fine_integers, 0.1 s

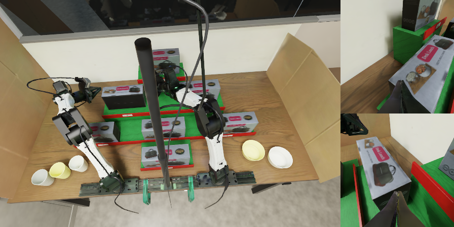R 492 83 226, 43 83 -36, 88 -47 -2, 0. L 499 362 221, 62 -74 -26, -76 -65 2, 0. Camera -188 -26 972, 54 -1 -84, -6 -100 -3
49195,8350,22560,-18835,-11112,-12740,0,49934,36199,22073,19625,-8823,14835,0

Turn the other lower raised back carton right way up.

49374,8091,21670,-18961,-11678,-13030,0,48776,37606,21780,19636,-9242,15355,0
